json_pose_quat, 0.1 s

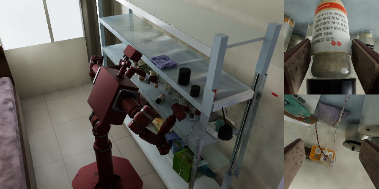R 632 -327 125, 83 12 -54, -30 92 -26, 58. L 617 227 93, 76 0 -65, -9 99 -10, 39. Base. Camera -418 -1362 1245, 41 72 -56, 87 -49 0
{"right": {"position": [0.632, -0.327, 0.125], "rotation": [0.477, -0.195, 0.856, -0.041], "gripper": 0.058}, "left": {"position": [0.617, 0.227, 0.093], "rotation": [0.415, -0.061, 0.907, -0.029], "gripper": 0.039}, "base": [0.000, 0.000, 0.000]}

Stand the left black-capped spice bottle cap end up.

{"left": {"position": [0.620, 0.231, 0.077], "rotation": [0.391, -0.006, 0.920, 0.001], "gripper": 0.027}, "base": [0.000, 0.000, 0.001]}
